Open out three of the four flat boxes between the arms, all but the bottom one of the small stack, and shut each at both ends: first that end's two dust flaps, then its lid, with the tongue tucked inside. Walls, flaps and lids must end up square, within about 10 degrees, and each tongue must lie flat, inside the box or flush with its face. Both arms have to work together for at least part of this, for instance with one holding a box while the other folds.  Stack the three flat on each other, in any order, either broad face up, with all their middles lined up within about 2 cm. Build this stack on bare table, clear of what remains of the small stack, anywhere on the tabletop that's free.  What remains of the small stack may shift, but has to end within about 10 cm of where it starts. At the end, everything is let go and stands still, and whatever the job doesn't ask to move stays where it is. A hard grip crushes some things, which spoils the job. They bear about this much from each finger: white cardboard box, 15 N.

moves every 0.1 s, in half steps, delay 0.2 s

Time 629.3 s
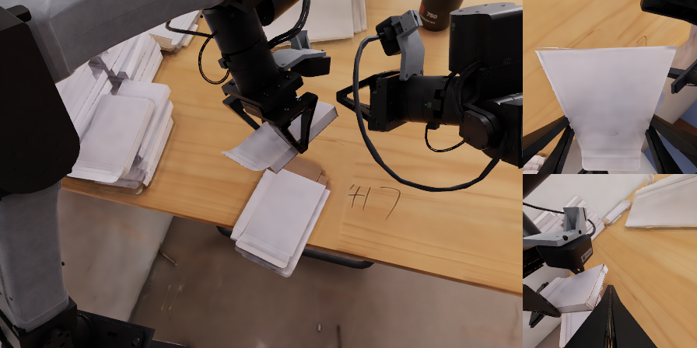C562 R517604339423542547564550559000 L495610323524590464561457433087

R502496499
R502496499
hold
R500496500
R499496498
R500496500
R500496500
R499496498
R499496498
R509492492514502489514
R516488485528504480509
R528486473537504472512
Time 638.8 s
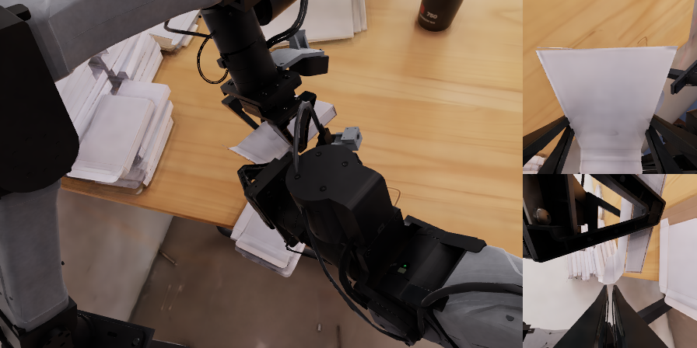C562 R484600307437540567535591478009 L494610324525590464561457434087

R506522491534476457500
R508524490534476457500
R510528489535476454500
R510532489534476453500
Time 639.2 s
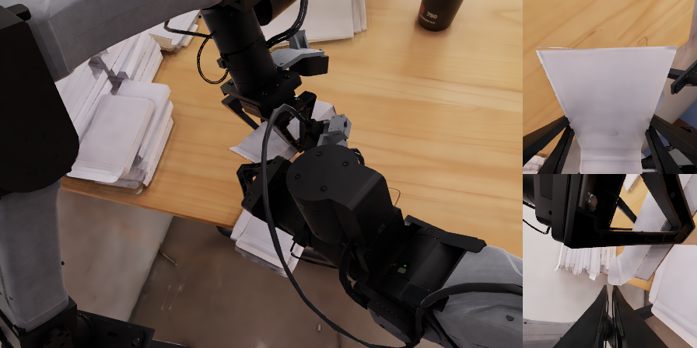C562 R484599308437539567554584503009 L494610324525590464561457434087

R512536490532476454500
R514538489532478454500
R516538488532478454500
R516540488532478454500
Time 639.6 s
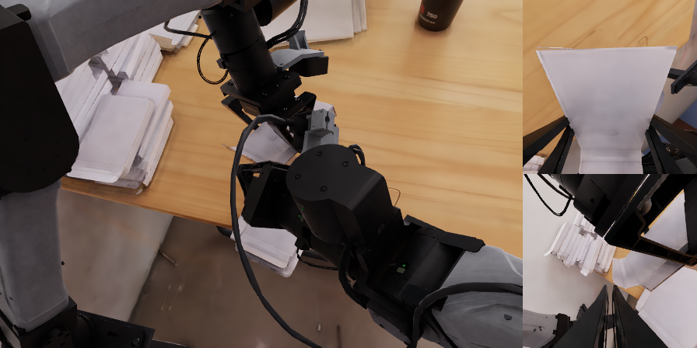C562 R484599308436538567567570525009 L494610324525590464561457434087

R517540489532478454500
R517540489531478452500
R520540490531478452500
R521538492532478454500
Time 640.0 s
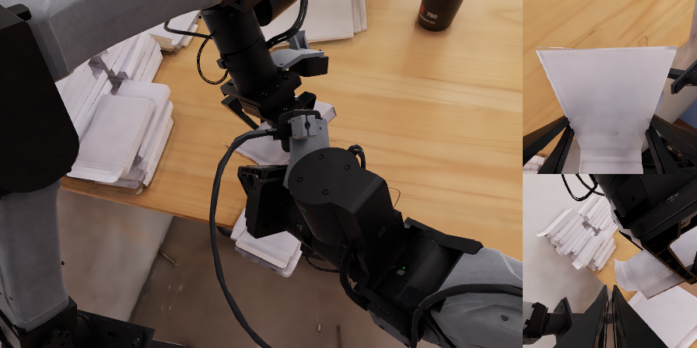C562 R484599308436538567574553542009 L494610324525590464561457434087

R523538492532478454500
R522538493531478452500
R522538493529476453500
R522536493530476455500
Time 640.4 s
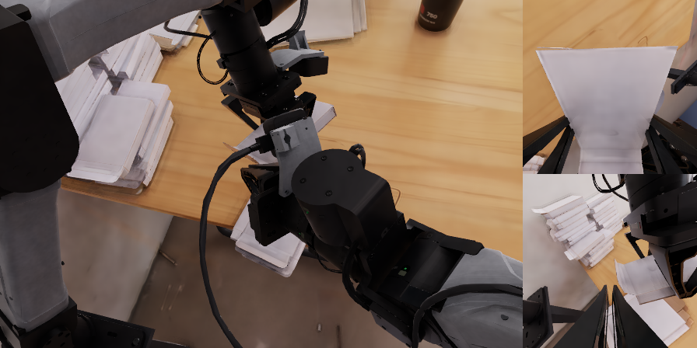C562 R485600308436538567577529558009 L494610324525590464561457434087

R522538493530476455500
R520538490530476455500
R517536489520482464500
R514534489508490476500
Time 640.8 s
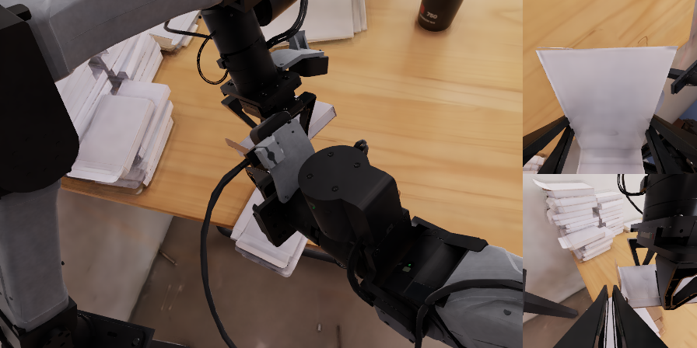C562 R486600309436538566573502569009 L494610324525590464561457434087

R514534489500496486500
R514534489496498490500
R514534489495500492500
R514534489493500493500
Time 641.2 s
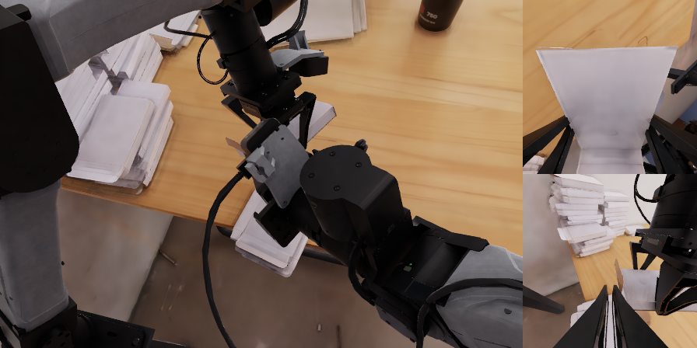C562 R486600309436538566568489572009 L494610324525590464561457434087

R511528491494500494500
R508518495
R505512497
R503506498
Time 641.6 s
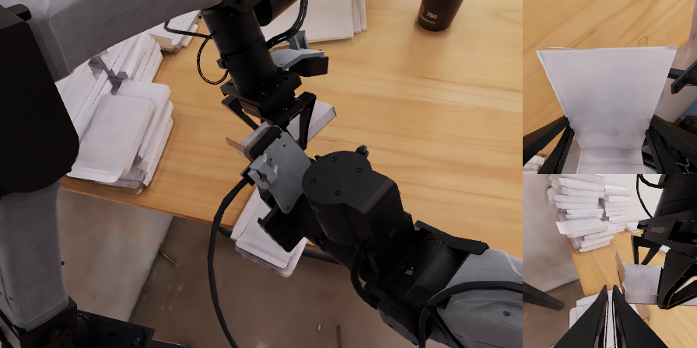C562 R487603308437541566568488573009 L494610324525590464561457434087

hold
hold
hold
hold
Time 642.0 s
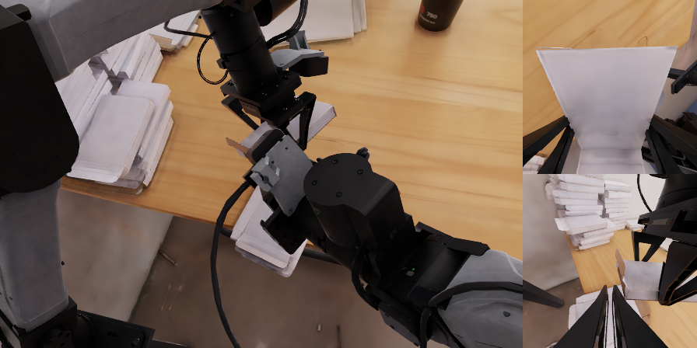C562 R488604308437542565568489573009 L494610324525590464561457434087

R506494491498498501500
R514488484498494504500
R515474483501494502500
R514450484508494505500
R506432494510494505516
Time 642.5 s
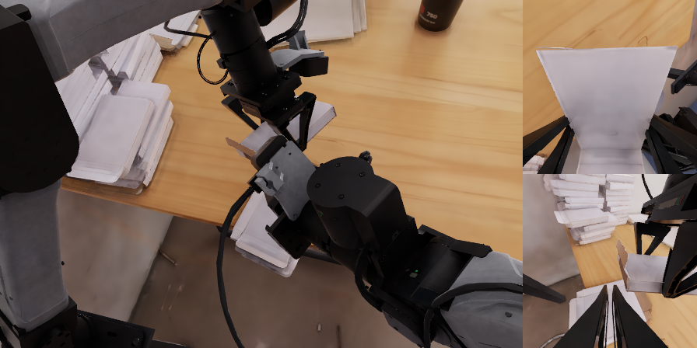C562 R490608306437546563567490574009 L494610324525590464561457434087

R504430502511496502516
R497430514513496501508
R486416526517494504500
R476414534519496507500
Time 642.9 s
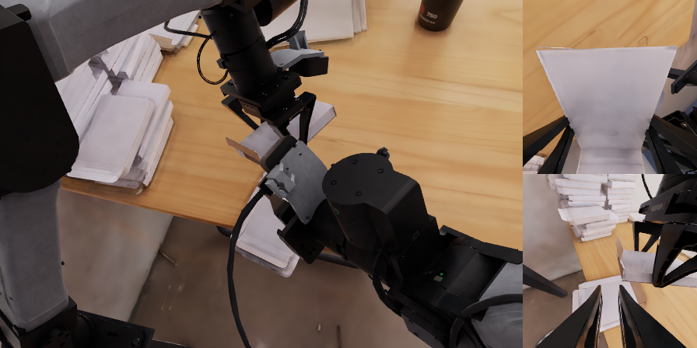C562 R493605304438549561565489575024 L494610324525590464561457434087

R470424535518496510500
R468446532514496508500
R466466533509498506500
R468476532508498505500
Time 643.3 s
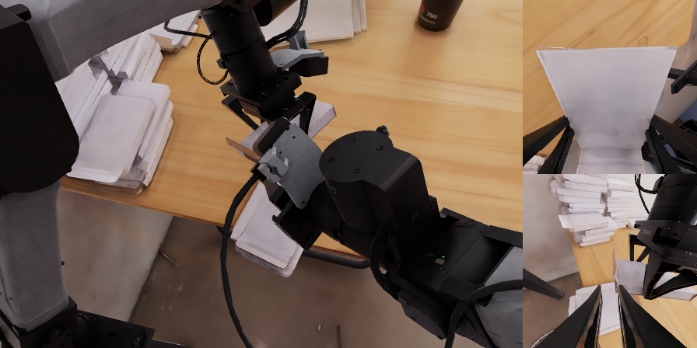C562 R491599308436546562563485576024 L494610324525590464561457434087

R470474528509500506500
R476472522509500506500 L503496498
R482472516507500507500
R485472514506500506484
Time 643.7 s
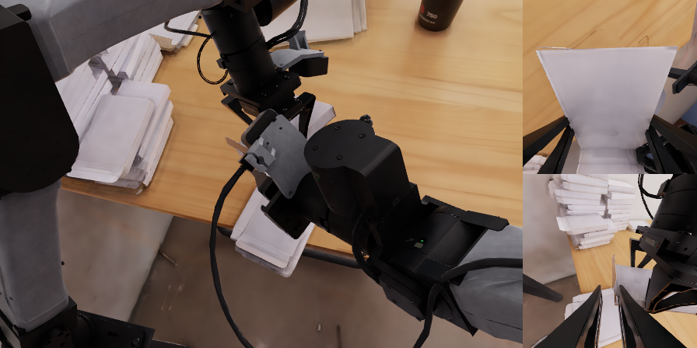C562 R488600310436546562563485576024 L494611324524590465561458433087

R487470513506500506484
R486472511506500506493
R484474508506498506500
R485476507506498506500
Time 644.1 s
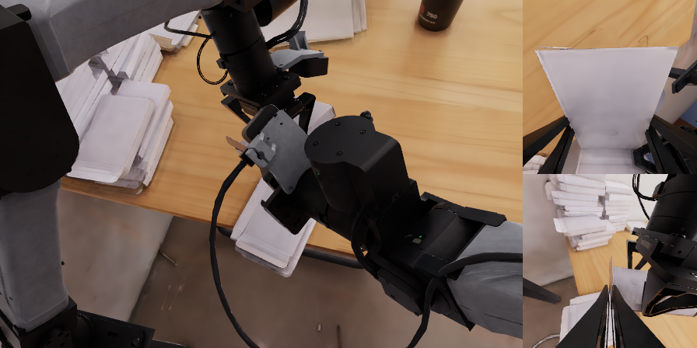C562 R488600312437545563564484576007 L494610324524590464561457433087

R489478505505498504500
R492484503515492493500
R494490499523486481500
R496496498530480472500
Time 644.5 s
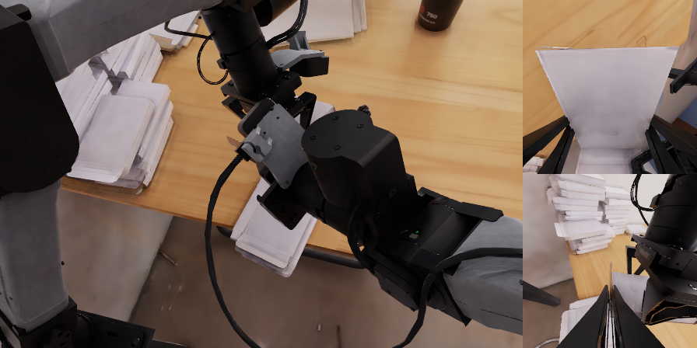C562 R487598313436543563563483576006 L494610323525590464561456434086

R495496496534478467500
R497498495537476465500
R497498495539476464500
R497500495538476462500
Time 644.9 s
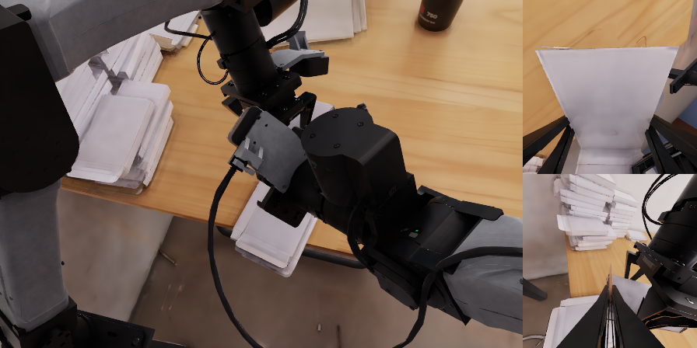C562 R487597313435543563553467578006 L494610323525590464561456434086

R497500495538476462500
R498502494539476461500
R498502494539476461500
R498504494539476461500
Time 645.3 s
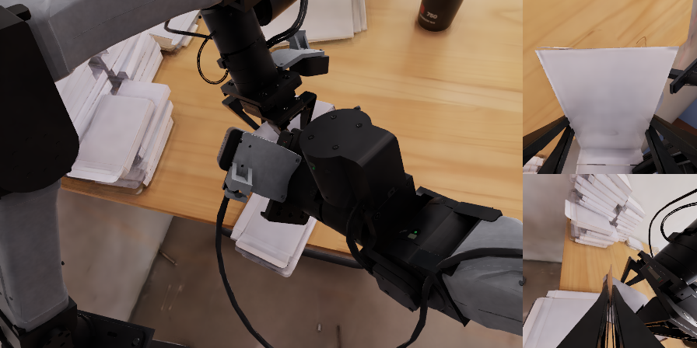C562 R486597312435543562536445576006 L494610324525590464561456434086

R500504496539478461500
R501506494538478462500
R501508494538478462500
R503510493538478462500
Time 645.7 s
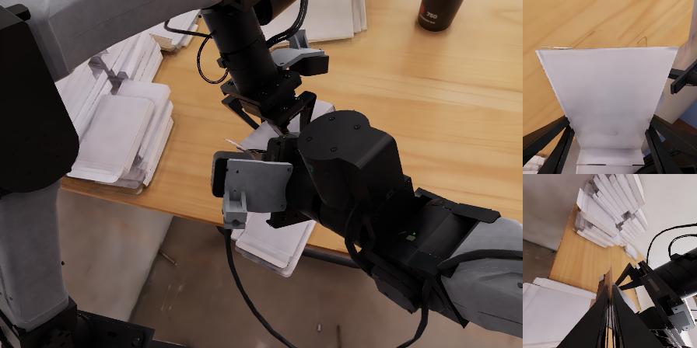C562 R485597312435544562515428567006 L494610324525590464561457434086

R502512492538478459500
R504516491538478459500
R506520491537478458500
R509524492535478459500
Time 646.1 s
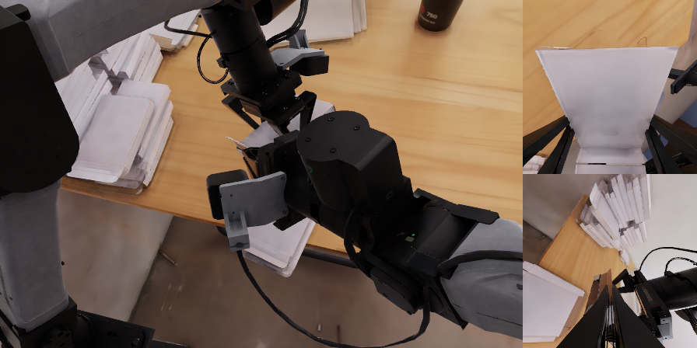C562 R484596311434543562492414550006 L494610324525590464561457434086

R511526491534478457500
R511530488534478457500
R511532488534478457500
R514534489534480457500
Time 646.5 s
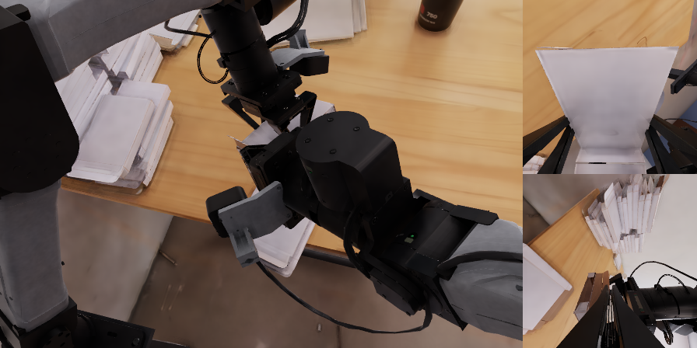C562 R484596311434542563474410534006 L494610324525590464561457434086

R515540486533480455500
R515542486533480455500
R516542488533478455500
R516540488522486464500
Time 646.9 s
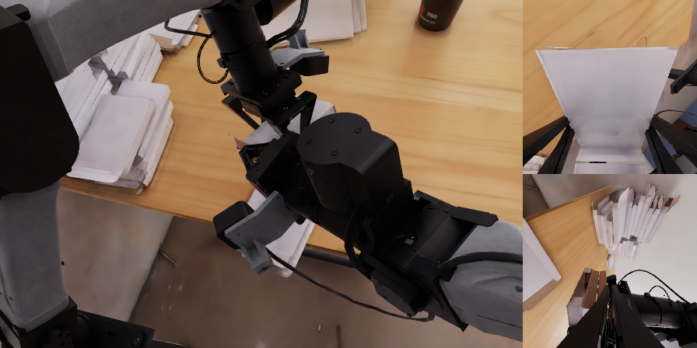C562 R484596311434541563456411513006 L494610324525590464561457434086

R516538488513492475500
R514536489504498483500
R514534489500500488500
R514534489496502490500
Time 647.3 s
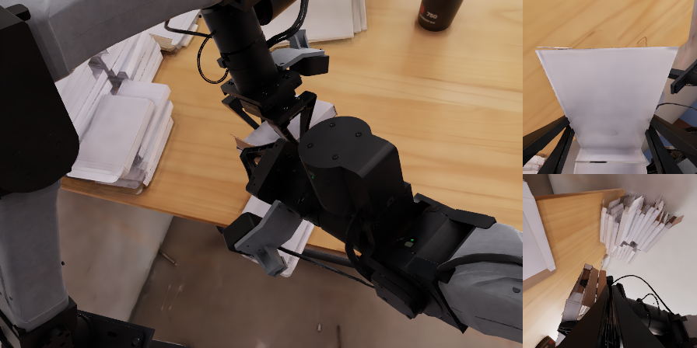C562 R484597311435542563444417497006 L494610324525590464561457434086

R514534489495502492500
R511526491497502495500
R506516494
R503508498
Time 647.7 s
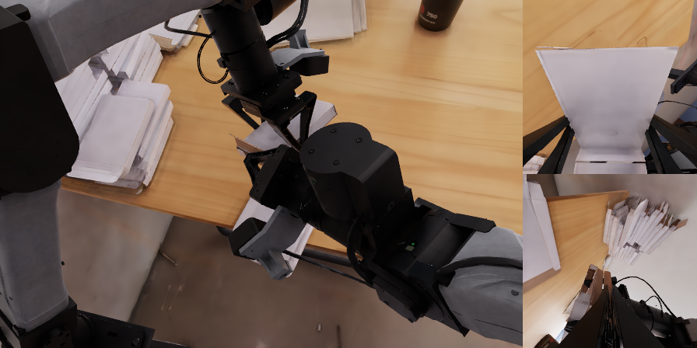C562 R485599310436544563442419498006 L494610324525590464561457434086

R500502500
hold
hold
R508494490497502502500
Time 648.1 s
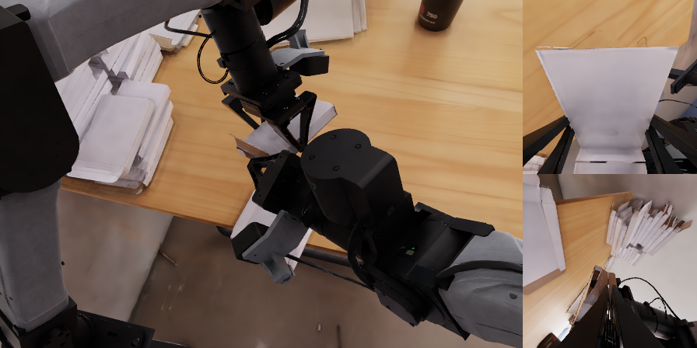C562 R486601309437545563441419498006 L494610324525590464561457434086

R514486481494506506500
R519474478489510512500
R522454479485514521500
R516432495482518531500
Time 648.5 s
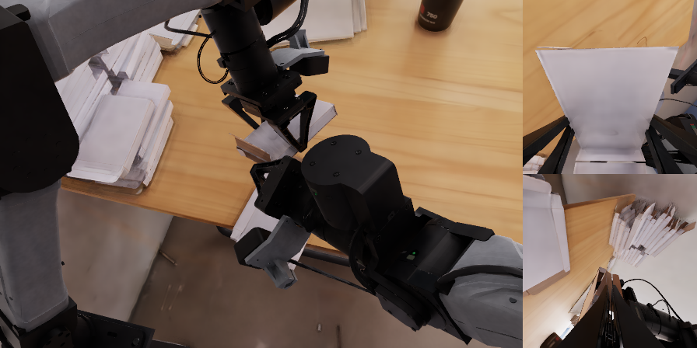C562 R487604307438548562440420502006 L494610324525590464561457434086

R511428507476520534500
R503430524476522537500
R493414538478522540500
R486420545486518537500
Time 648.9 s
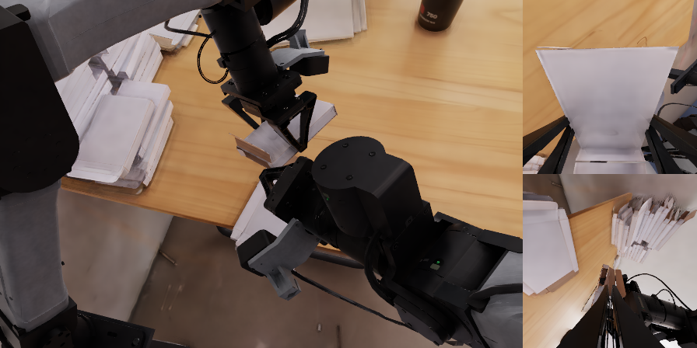C562 R489601305439550561446417515006 L494610324525590464561457434086

R480444543489514531500
R476470537491508523500
R475484535494504516500
R480476529497502514500
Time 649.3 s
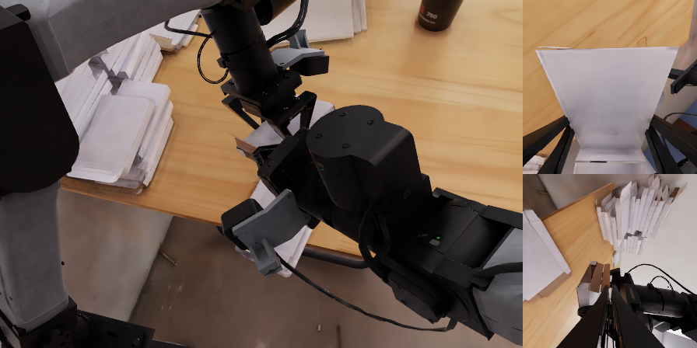C562 R487595310439548563459413526006 L494610324525590464561457434086

R489470524500502512500
R495466518503502512500
R495468515504500510500
R496474512503500508500
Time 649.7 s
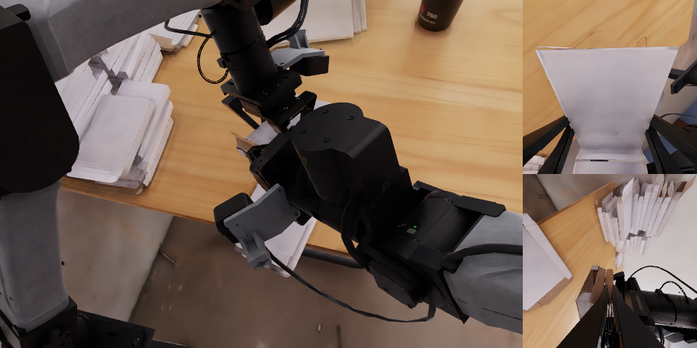C562 R486597312439548563460413528006 L494610324525590464561457434086

R496478509505498504500
R495480508508496502500
R494482506509494499500
R495488503510494496500
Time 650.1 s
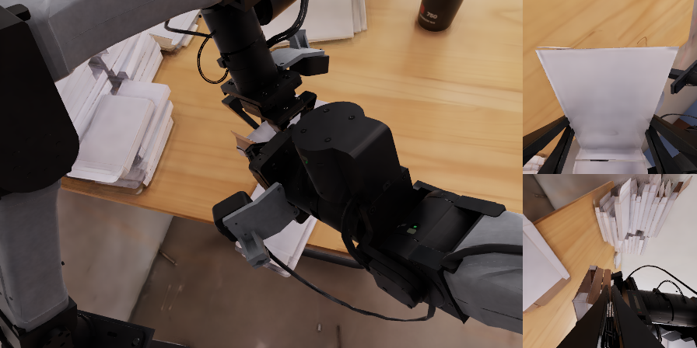C562 R485596312438547563461412527006 L494610324525590464561457434086

R496492500511494495500
R498494501510494494500
R502502499509494492500
R501504497508494490500
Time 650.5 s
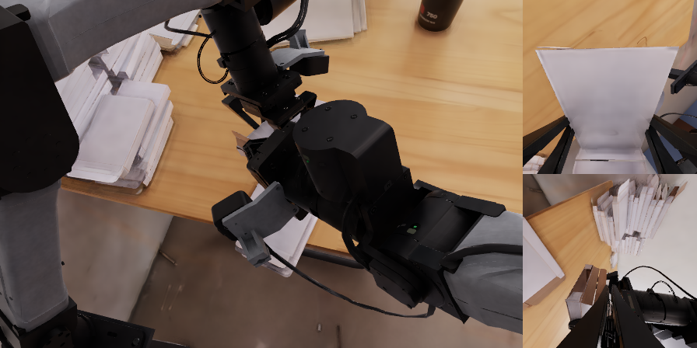C562 R485595312438545564459412522006 L494610324525590464561457434086

R501504497506494494500
hold
hold
hold
